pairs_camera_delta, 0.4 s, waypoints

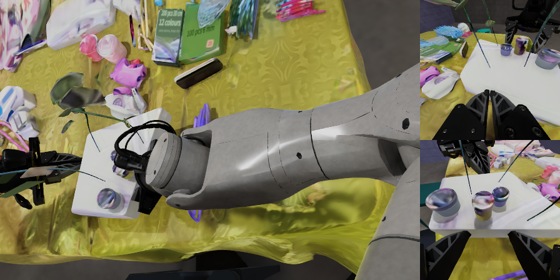R -126 71 741, -41 12 90, 28 -93 25, 63. L -276 49 801, 94 -13 30, 26 86 -44, 1. Camera 704, -37 -34 -86

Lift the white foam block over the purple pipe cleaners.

R: position x=+9 y=-10 z=-19 rotation rx=+0.7 ry=-1.3 rz=+0.3 grip=+1 | L: position x=+30 y=+0 z=-13 rotation rx=+0.0 ry=+1.5 rz=+1.1 grip=+2
